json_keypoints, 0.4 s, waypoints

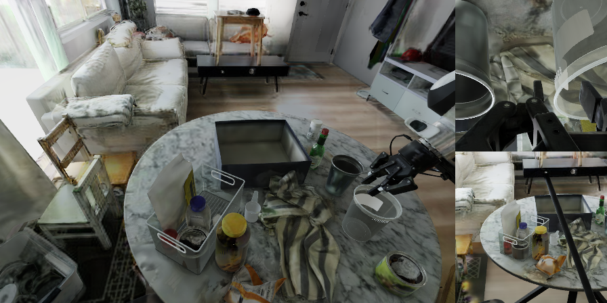R 420 -171 136, 33 42 -85, -70 71 7, 41. Camera 370 431 585, 58 -53 -62, -65 -76 5
{"arm": {"points": [379.7, -220.9, 237.6, 441.0, -192.6, 133.9, 398.4, -149.6, 138.2]}}

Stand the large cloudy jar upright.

{"arm": {"points": [377.4, -225.4, 271.5, 451.9, -210.7, 165.9, 381.1, -140.2, 173.4]}}
